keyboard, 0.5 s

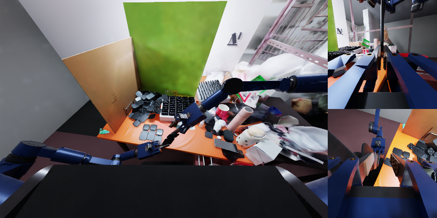R 46 437 257, -67 73 -14, -20 1 98, 37. L 16 560 225, 96 -23 18, 18 0 -98, 3. Base. Camera 682, 0 73 68, 100 0 0

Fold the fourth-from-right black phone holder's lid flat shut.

R> d2 f10 s18 L> x3
